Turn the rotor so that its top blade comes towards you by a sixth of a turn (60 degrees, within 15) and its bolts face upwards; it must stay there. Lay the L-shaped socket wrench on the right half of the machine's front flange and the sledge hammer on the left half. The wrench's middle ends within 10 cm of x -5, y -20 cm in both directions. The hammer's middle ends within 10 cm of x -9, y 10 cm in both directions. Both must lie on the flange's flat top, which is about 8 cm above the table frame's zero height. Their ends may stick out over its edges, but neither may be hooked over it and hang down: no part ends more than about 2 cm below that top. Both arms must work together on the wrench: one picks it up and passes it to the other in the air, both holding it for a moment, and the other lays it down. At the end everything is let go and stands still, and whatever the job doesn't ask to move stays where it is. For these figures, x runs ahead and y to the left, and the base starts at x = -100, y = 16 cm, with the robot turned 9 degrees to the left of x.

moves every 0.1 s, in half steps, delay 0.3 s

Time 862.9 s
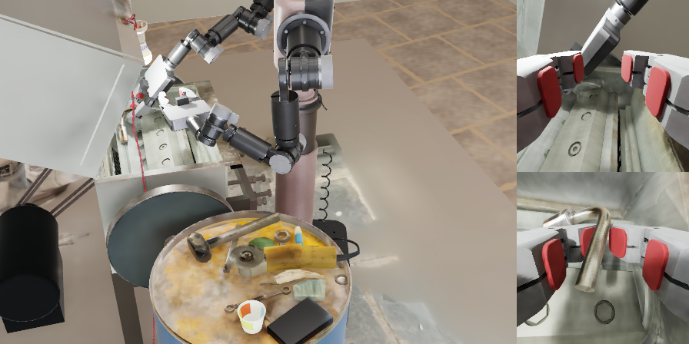C537 R372832777438578497475484595014e481752821 L419792748463517591593500537057e515785641 E514558

Re498502508
hold
hold
hold
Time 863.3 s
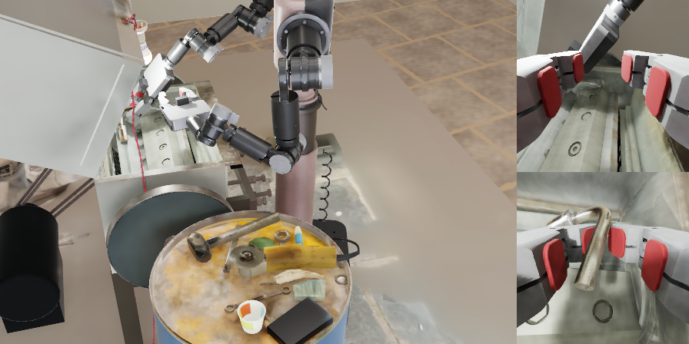C537 R371831777438578498475483595014e480750821 L419792748463517591593500537057e515785641 E514558

hold
hold
R500496502498498500500
R497492504498498498500
R497490505499498496500
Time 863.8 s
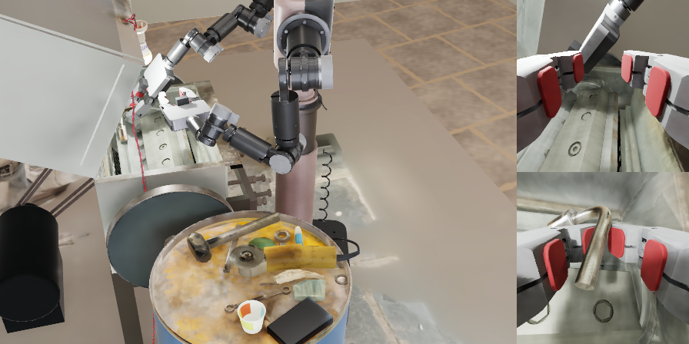C537 R372831777438578498475483595014e480750821 L419792748463517591593500537057e515785641 E514558

R497488505499496496500
R497488504
R497490505499498496500
R499490504499496496500e486480509
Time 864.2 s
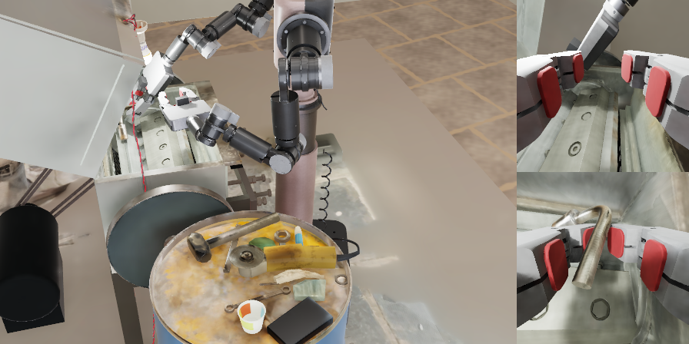C537 R371830778440580496472484595014e479749822 L419792748463517591593500537057e515785641 E514558

R497486505500498498500
R497490505501498496500
R497488503499498496500
R497492503
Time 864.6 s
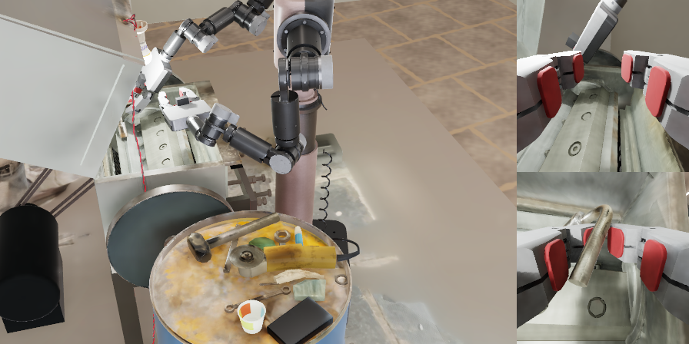C537 R371828779442581494470486594014e477747824 L419792748463517591593500537057e515785641 E514558

hold
hold
hold
L504498489
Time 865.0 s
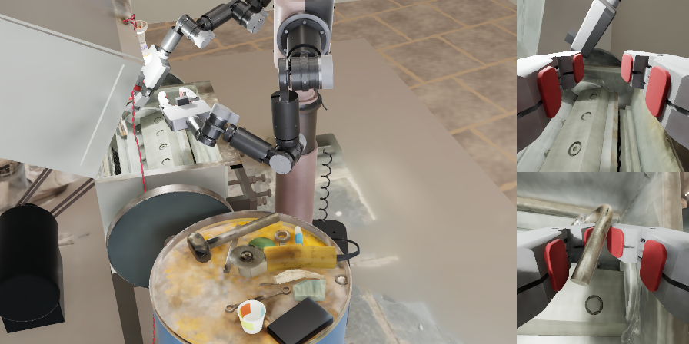C537 R371826779444583493469487594014e475745825 L419792748463517591593500537057e515785641 E514558

L508498479
L508498479
L508498483
L508500483
L506500483
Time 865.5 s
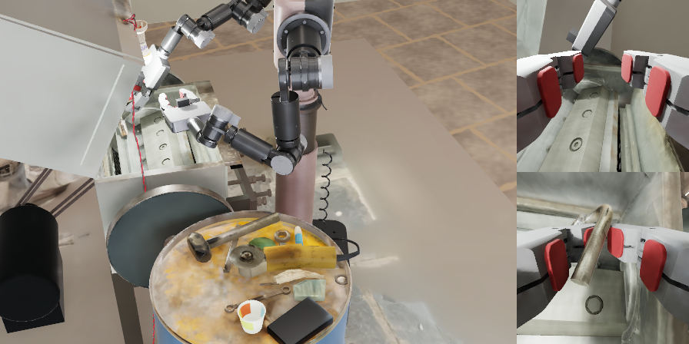C537 R371826779444583493469487594014e475745825 L420793745463517591593500538057e516785639 E514558

L505498487
L506498489
L504500489
L504500489
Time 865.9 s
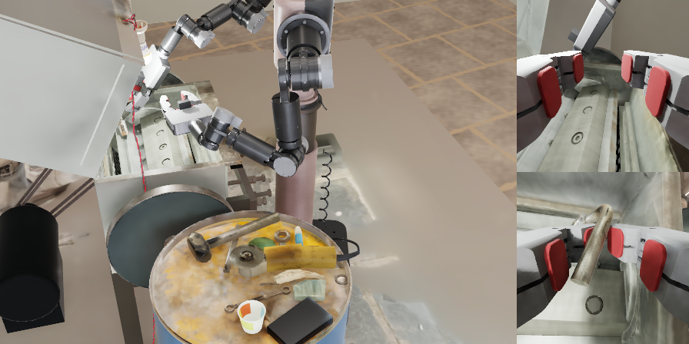C537 R371826779444583493469487594014e475745825 L421792742463517591593500538057e518784637 E514558

L504500491
L504498493
L504498493
L502498492
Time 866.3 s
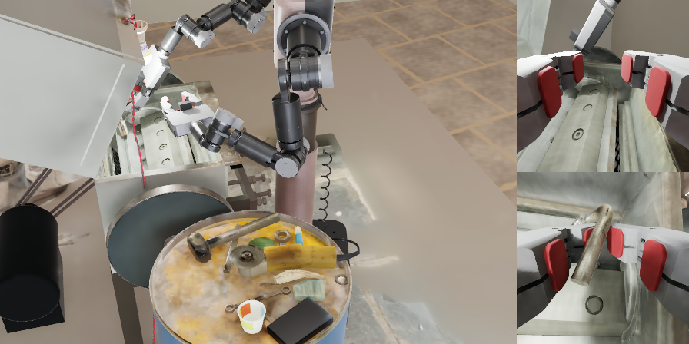C537 R371826779444583493469487594014e475745825 L423792739463517591593500538057e519784635 E514558

L501500494
L503500495
L503500495
L501498494
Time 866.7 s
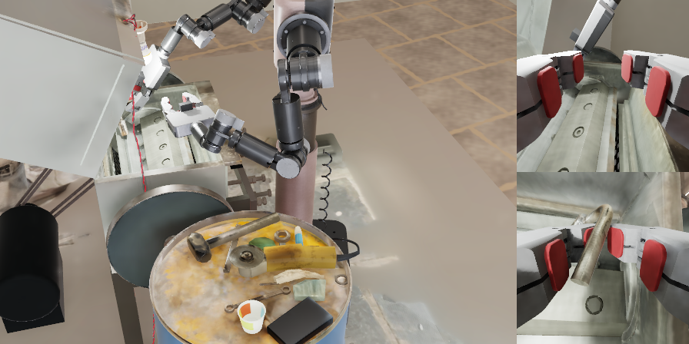C537 R371826779444583493469487594014e475745825 L423792738463517591593500538057e520784634 E514558

L501498494
L503500496
L503500496
L501500496
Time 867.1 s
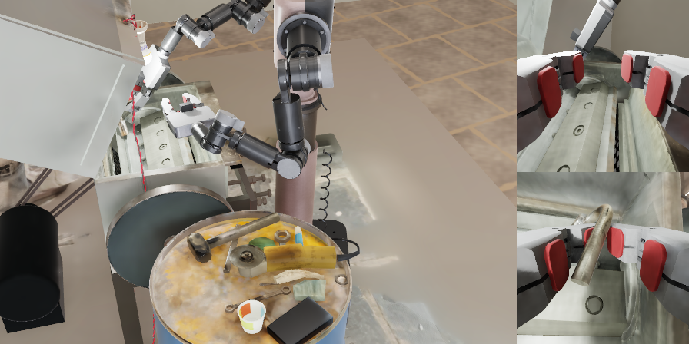C537 R371826779444583493469487594014e475745825 L424792737463517591593500538057e520784633 E514558

L501498496
L503498495
L503500495
L501500496
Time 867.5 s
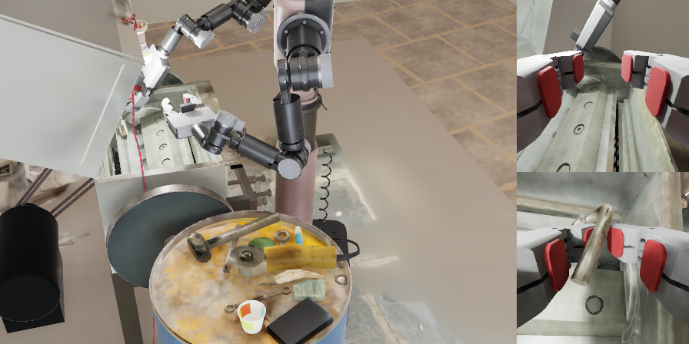C537 R371826779444583493469487594014e475745825 L424792736463517591593500538057e521784633 E514558

L501500496
hold
hold
hold
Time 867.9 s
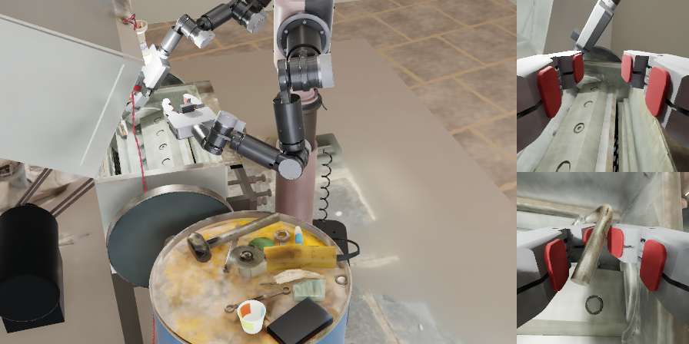C537 R371826779444583493469487594014e475745825 L424792735463517591593500538057e521783632 E514558

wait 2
R505500495498502500500
R510500492496504499500
R507500495
R507502495496504497500
R509502494496506497500
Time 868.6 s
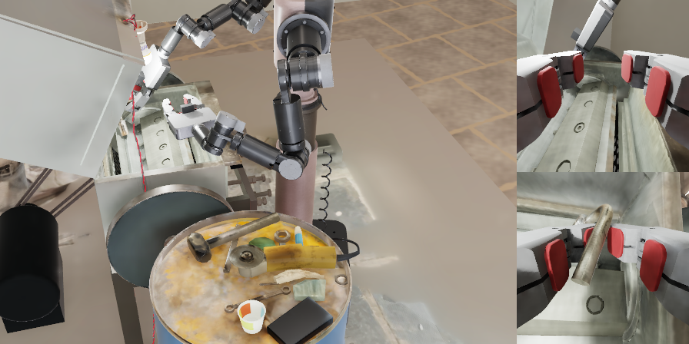C537 R371826779444583493470488595014e476745825 L425792735463517591593500538057e521783632 E514558

R507500495496504499500
R507500495496504499500
R507500495
R505500495498504500500e495496505
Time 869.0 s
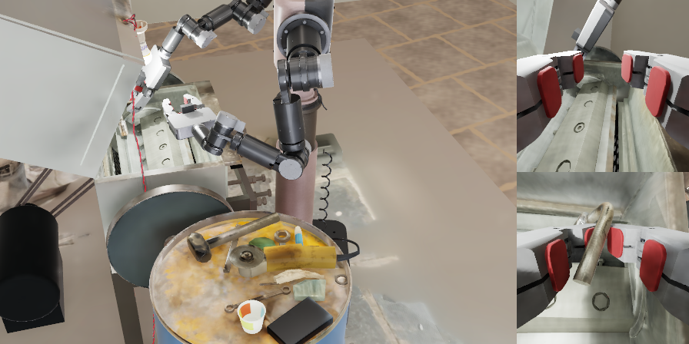C537 R373826778445583493473490596014e476745824 L425792735463517591593500538057e521783632 E514558

R505500495e494496507
R504498499498502500500
R504500499
R504500499498502498500
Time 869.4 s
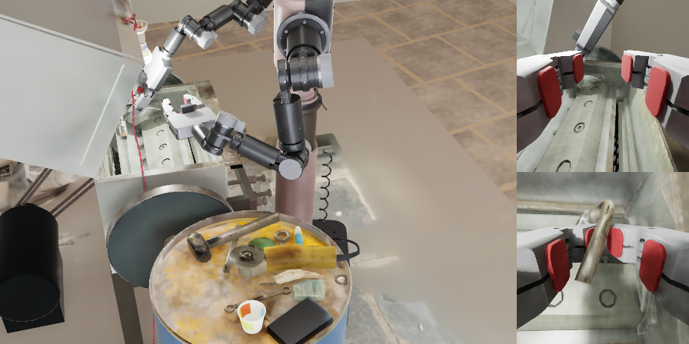C537 R374827777445583493476493597014e476746824 L425792735463517591593500538057e521783632 E514558

R505500497498502498500
R503500496498502500500
R503500496498504500500
R505500497
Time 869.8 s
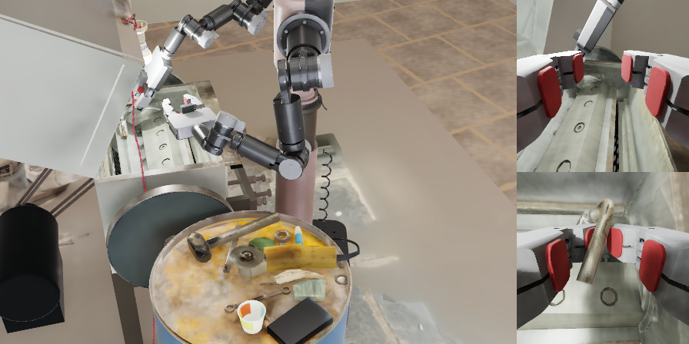C537 R375827777446584492477494597014e476746825 L425792735463517591593500538057e521783632 E514558

R505500497498502500500
R504500499
R504500499498502500500
R503500496
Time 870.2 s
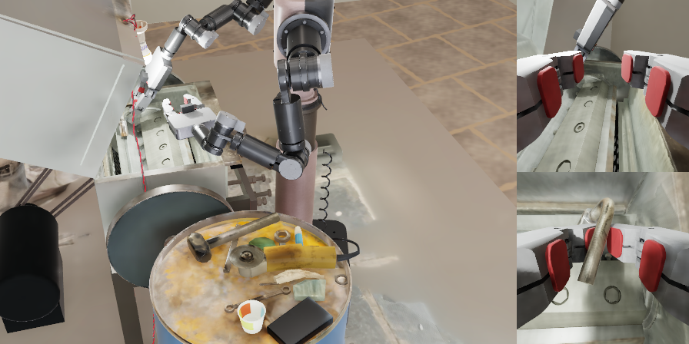C537 R376827776446584493479495598014e476746824 L425792735463517591593500538057e521783632 E514558

R503500496498502500500
hold
hold
hold
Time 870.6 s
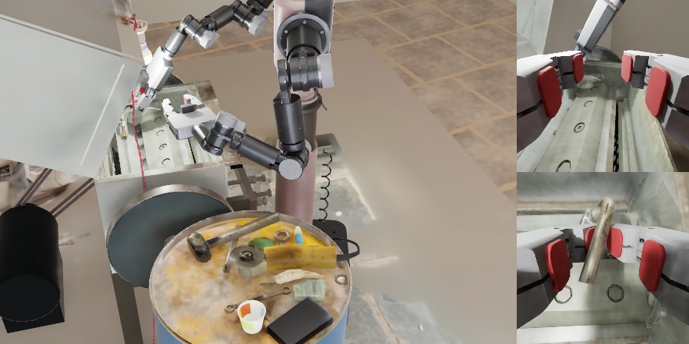C537 R377827775446584492480497598014e476747825 L425792735463517591593500538057e521783632 E514558

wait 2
R507502497498502498500
R511504494498504498500
R514504493498504500500
R514506493498504500500
R507504495
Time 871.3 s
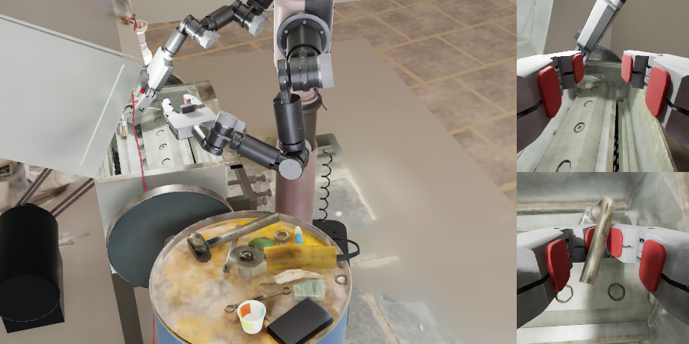C537 R378827775447584492482498598014e477747824 L425792735463517591593500538057e521783632 E514558

R507502497498502498500
R509502494
R508502493
R507502495498502500500
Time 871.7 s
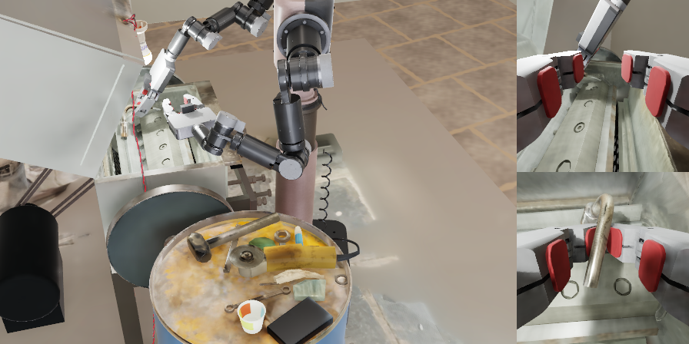C537 R380828774447584492485499599014e478749824 L425792735463517591593500538057e521783632 E514558

R507502495
R507502497498502498500
R507502497
R505500497
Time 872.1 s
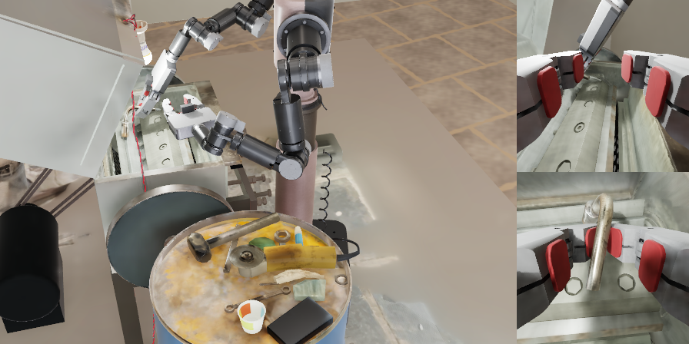C537 R382829773448585492486500599014e478749823 L425792735463517591593500538057e521783632 E514558

R505500497500502500500
R505500497
R505500497
R503502496498502500500
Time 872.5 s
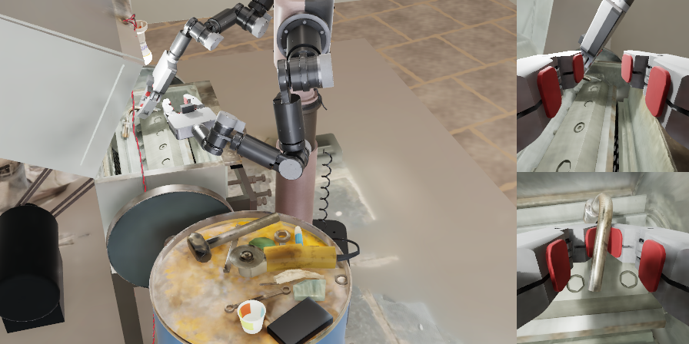C537 R383829773449585492487501599014e479750823 L425792735463517591593500538057e521783632 E514558

R503502496
hold
R502500498
R504500499
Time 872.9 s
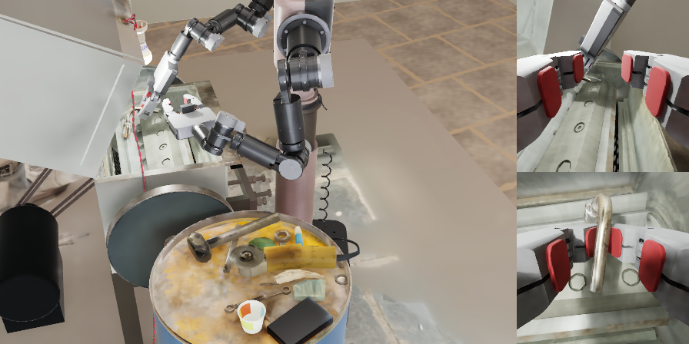C537 R384830772449585493488502599014e479750822 L425792735463517591593500538057e521783632 E514558

R504500499498502498500
R504502499
R503500496
R503500496
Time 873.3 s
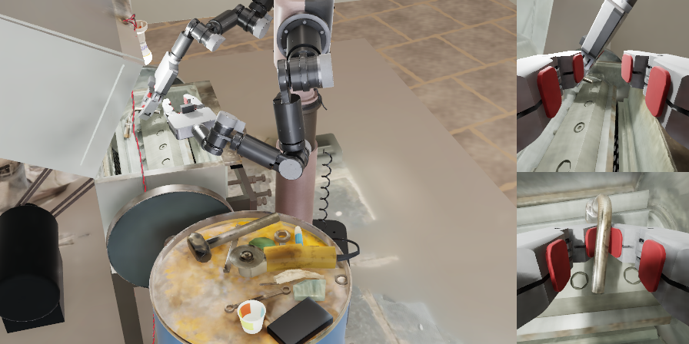C537 R385830771449586492489502599014e479751822 L425792735463517591593500538057e521783632 E514558

R504502499
hold
hold
hold
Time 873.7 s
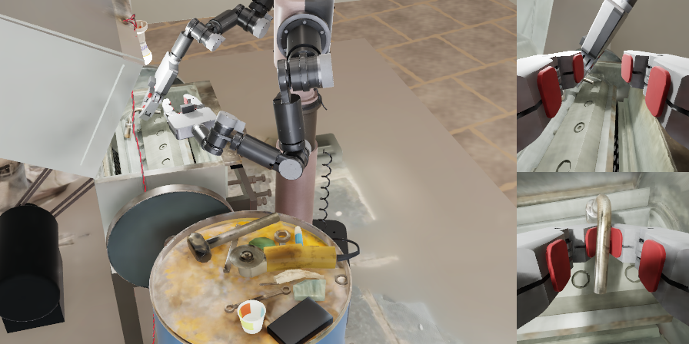C537 R385830771449586492489503599014e479750822 L425792735463517591593500538057e521783632 E514558

hold
R498496500
R494496499
R495496497498500498500
R495494497
R492494498
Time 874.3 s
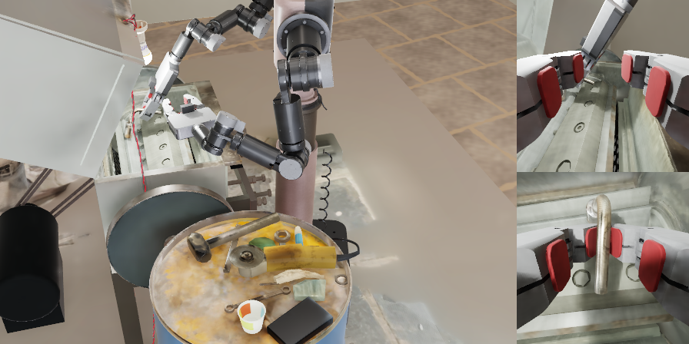C537 R386830771450586492489503599014e479751822 L425792735463517591593500538057e521783632 E514558

R494494499498498500500
R494494499
R492496498500498498500
R494496499e489478502
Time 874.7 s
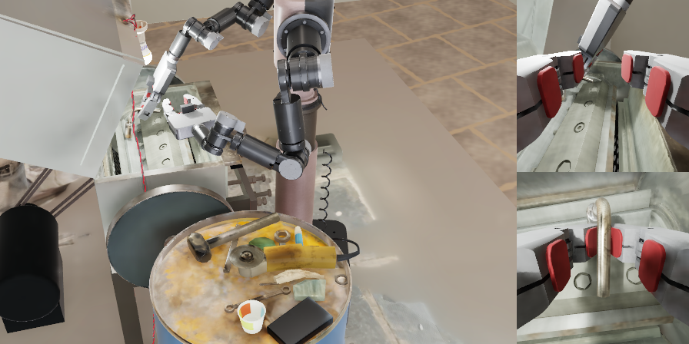C537 R384829770450586491489504599014e478747821 L425792735463517591593500538057e521783632 E514558

R494492499498498500500
R492494500
R492496498500498498500
R494496499
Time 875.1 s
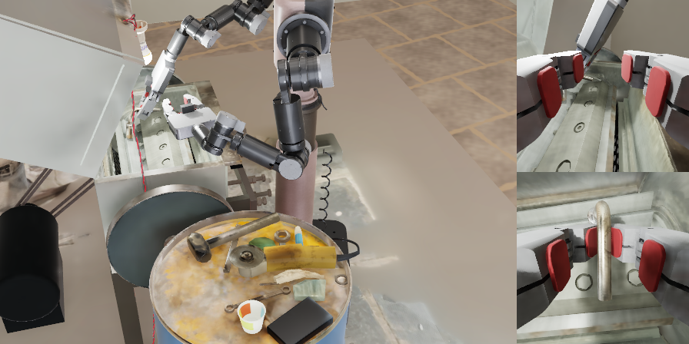C537 R383829770452587490488505599014e477745821 L425792735463517591593500538057e521783632 E514558

R494494499
R495494497498498498500
R495494497
R496496501
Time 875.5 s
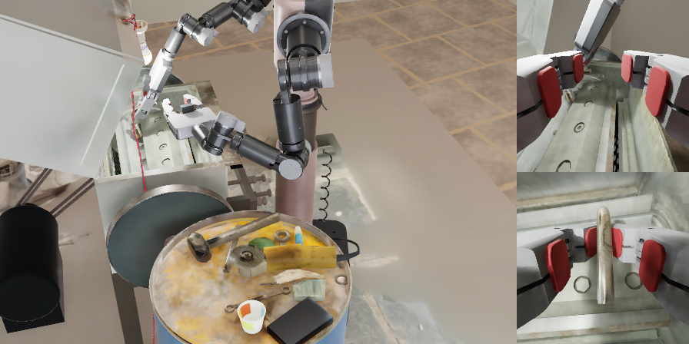C537 R382828770453588490487505599014e476742821 L425792735463517591593500538057e521783632 E514558

hold
hold
hold
R500496500
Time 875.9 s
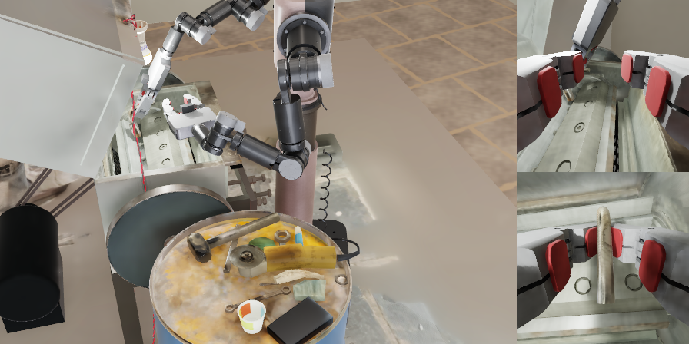C537 R381828770454588489486506599014e475740821 L425792735463517591593500538057e521783632 E514558

R500494502
R502496502
R502496500
R500496502500500498500e493486503
R502496502e493484503
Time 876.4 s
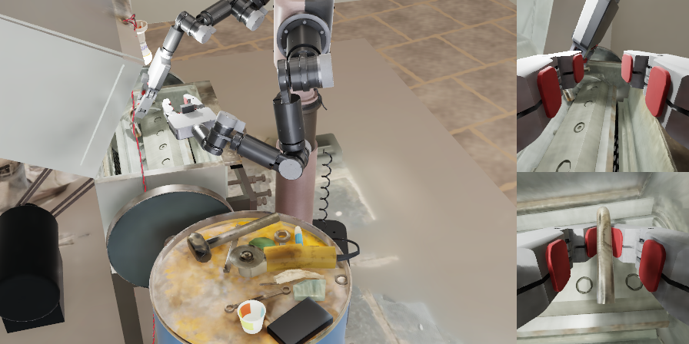C537 R381827770454588488486506599014e475739821 L425792735463517591593500538057e521783632 E514558

R499492506
R500496502
R500496502500500498500
R502496502
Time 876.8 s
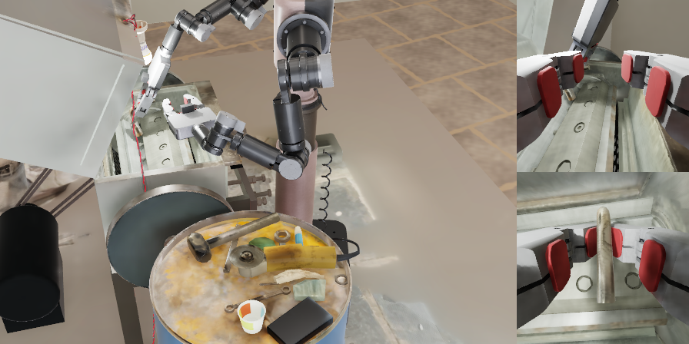C537 R381826770455588488486506599014e474738821 L425792735463517591593500538057e521783632 E514558

R500492502
R502494502
hold
Re498490498
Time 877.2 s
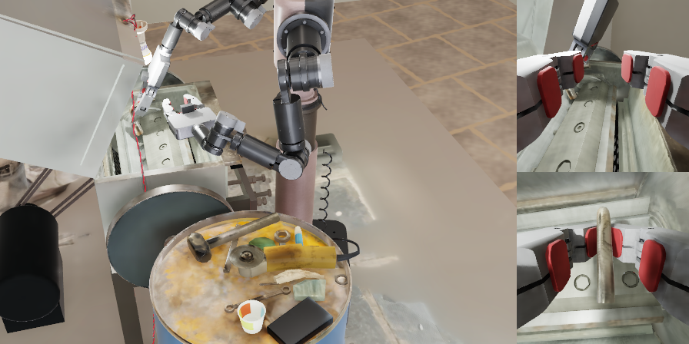C537 R381825771455589489486505599014e474737822 L425792735463517591593500538057e521783632 E514558

Re499488496
Re499490494
L500496498e495506497
Le495514497
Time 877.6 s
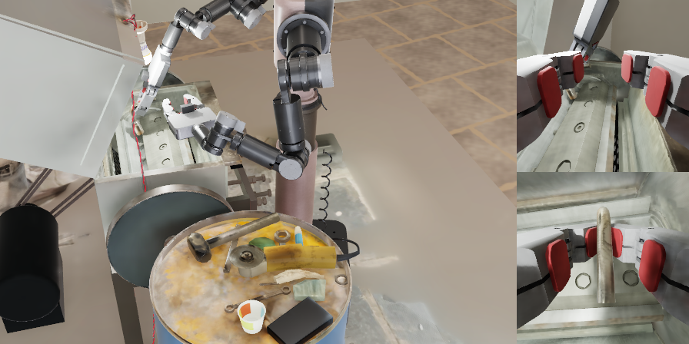C537 R382825771456589489486506599014e474738822 L425792735463517591593500538057e521783632 E514558

R498508500e499498496 L500508500
Re499492496
hold
hold
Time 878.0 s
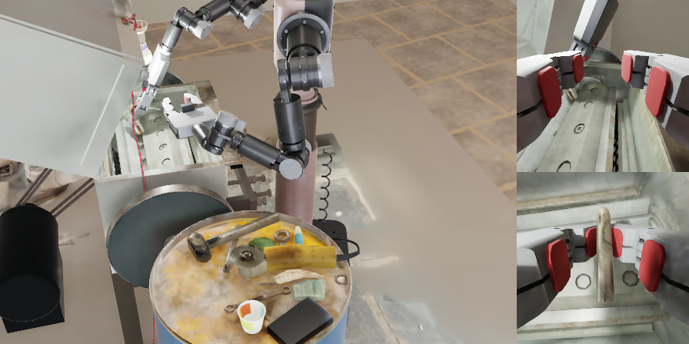C537 R382825771455589489486506599014e474737822 L425791735463517591593500538057e521783632 E514558

hold
hold
hold
hold
R502500502500500498500
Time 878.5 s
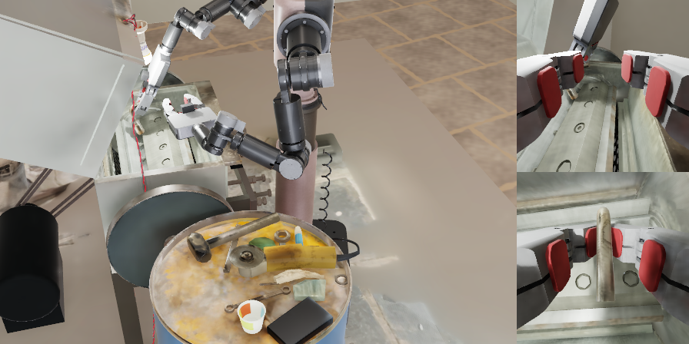C537 R382825771455589489486506599014e473737822 L425791734463517591593500538057e521783632 E514558

R503498505
R505496505500500498500
R507498506501500496500
R507496506501500496500
R507496506501500496500
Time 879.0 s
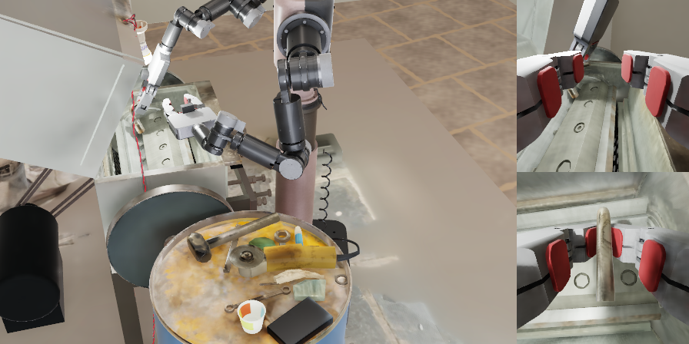C537 R382824772456589489486505599014e473736822 L425791735463517591593500538057e521783632 E514558

R507496508501500496500
R509494508501500496500
R505496505
R503498505500500498500
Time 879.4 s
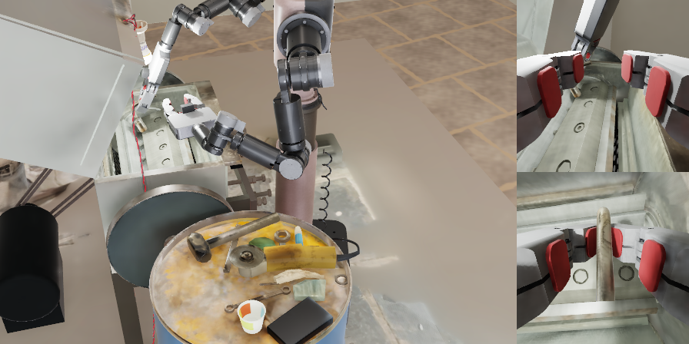C537 R384824773459590490487505599014e473735822 L425791735463517591593500538057e521783632 E514558

R507498506501500496500
R505498505
R505498505500500498500
R505498503
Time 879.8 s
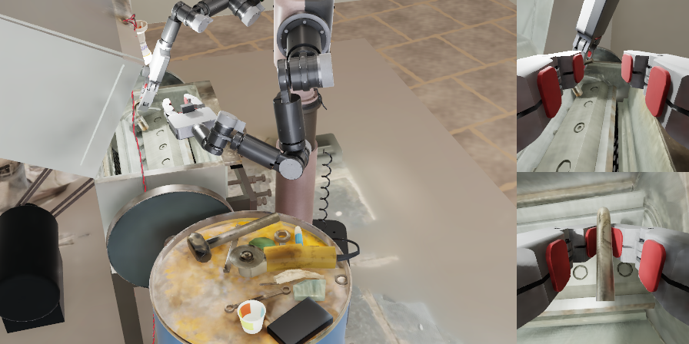C537 R385822774460591490487505599014e472734823 L425791735463517591593500538057e521783632 E514558

R505498503501500496500e496482499
R503498503e496480499
R503498507
R503498505
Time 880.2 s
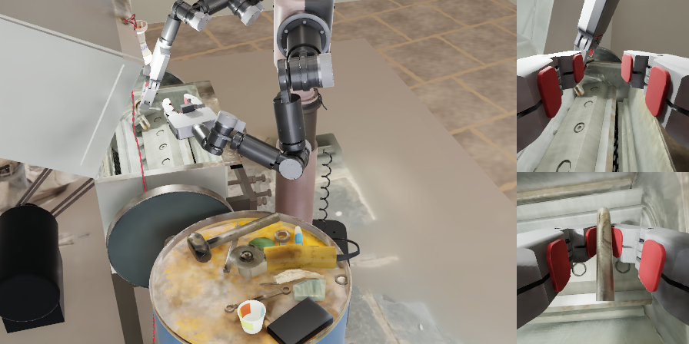C537 R386822775462592490487505599014e472733823 L425791734463517591593500538057e521783632 E514558

R503498503500500498500
R505500503e499488494
hold
R504496501501500496500 L500496500e495510497
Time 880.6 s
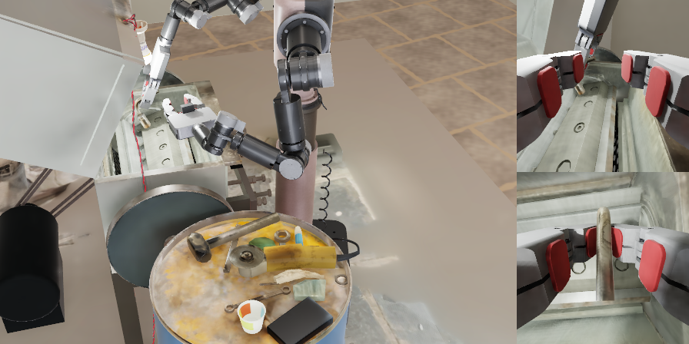C537 R386821776463592490487505599014e471732824 L425791734463517591593500538057e521783632 E514558

R503496503 Le495518497
R502498500e497502505 L500512500
R506500501
R501500504
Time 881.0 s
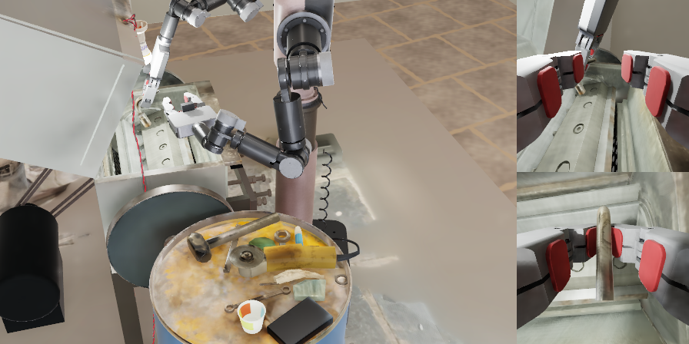C537 R387821776464593491487505599014e472729823 L425790735463517591593499538057e522782632 E514558

R502500500
R505500503500500498500
R503500503e499486496
Re499488496
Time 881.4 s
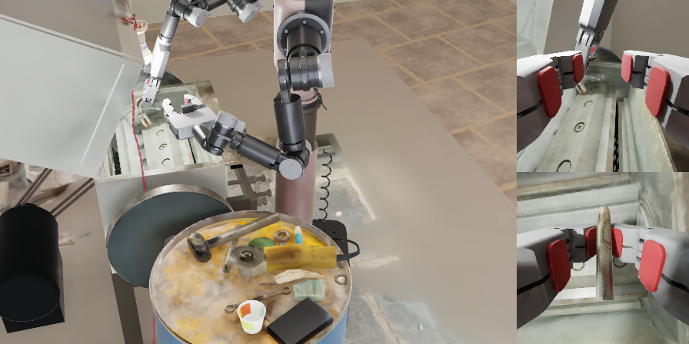C537 R388820777465593491487505599014e471730824 L425792735463517591593500538057e522783632 E514558

Re501492494
Re502492492
Re502492492
Re502492492
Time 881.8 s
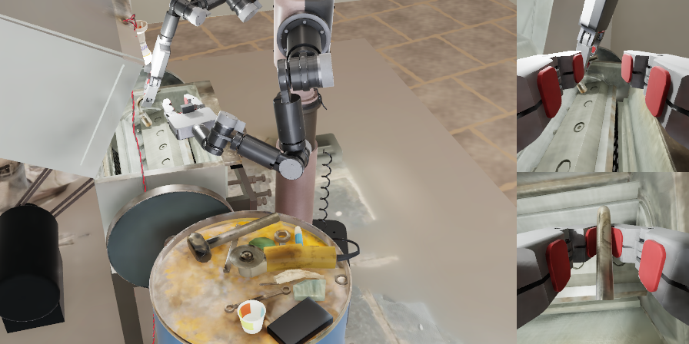C537 R388820777465593491487505599014e471729824 L425792735463517591593500538057e521783632 E514558

R504500501500498498500e501490494 L494506509501500496500
R504498501e501490496 L488514516501498494500
R503498503 L488516518501496494500
R502498502 L493510513
R502498502500502498500e502492492 L491510514501498496500
R505498503e502492492 L488516518503496497500
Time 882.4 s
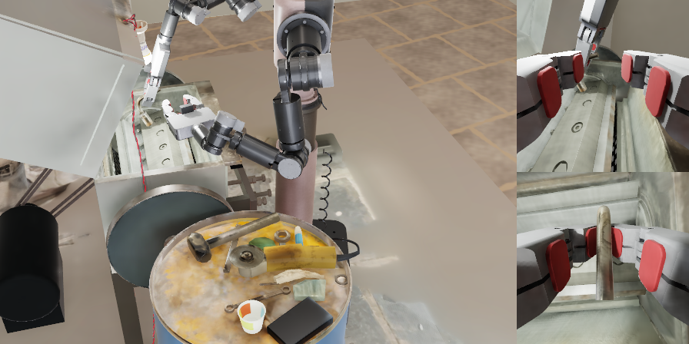C537 R389820777466594491486505599014e471729824 L424794737462518591592497539057e521783633 E514558

R506498501 L488516518503496497500
R504500501 L493512513
R503498503500500498500e501492496 L493510515501498496500
R505498503e501488494 L488514518501498494500
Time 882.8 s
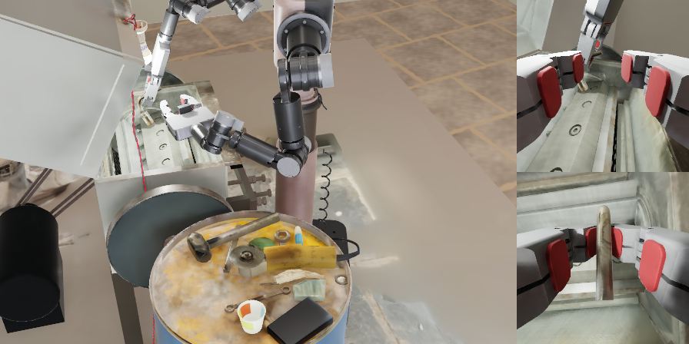C537 R389819778467594491487504599014e471728824 L421796740461517590591494541057e520784637 E514558

R505496503500500498500 L488516520501498494500
R503498503e501492494 L491510512
R503496503 L493510513501498496500
R507496504500500498500 L488516516501496494500
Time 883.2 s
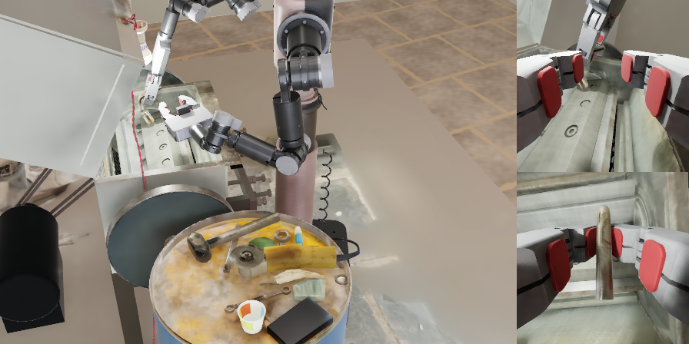C537 R390818778467594492487504599014e470728825 L419799743460518590590490543057e519785640 E514558

R505496503e501490496 L488516520501496494500
R504498501500500498500 L491510512
R503498503 L491510512502498498500
R505496505500500498500 L488514518503496497500
